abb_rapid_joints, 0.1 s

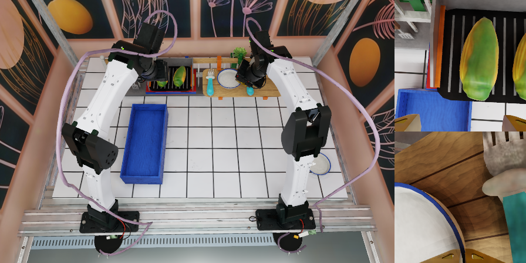R joints 12 117 114 -61 -10 38, 475 -175 179, 38 26 -89, -33 -86 -39, 3. L joints -25 112 127 -75 -13 -24, 433 144 274, 54 0 -84, 3 -100 2, 48. Camera -164 1 945, 48 0 -88, -1 -100 0
T_ROB_R: MoveAbsJ [11.6,116.9,114.1,-61.2,-10.2,37.7], vmax, fine, tool0;
T_ROB_R: g_MoveTo 2.7;
T_ROB_L: MoveAbsJ [-25.2,112.1,127.0,-74.7,-13.0,-23.8], vmax, fine, tool0;
T_ROB_L: g_MoveTo 48.1;

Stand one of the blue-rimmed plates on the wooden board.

T_ROB_R: MoveAbsJ [11.7,116.6,112.2,-60.2,-9.7,37.6], vmax, fine, tool0;
T_ROB_R: g_MoveTo 0.0;
T_ROB_L: g_MoveTo 49.0;
